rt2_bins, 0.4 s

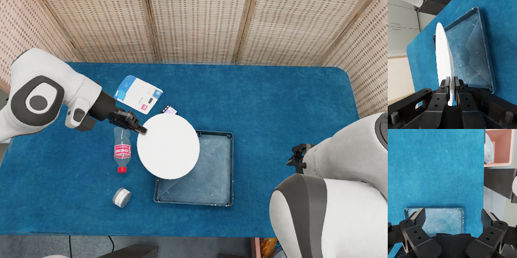R 331 -242 301, 1 0 -100, -100 -2 -1, 85. L 460 172 218, -19 -71 -68, 16 66 -73, 6. Camera 216 -14 875, 37 4 -93, 10 -99 0

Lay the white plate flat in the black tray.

0 128 128 128 128 128 128 0 132 95 122 128 128 92 255
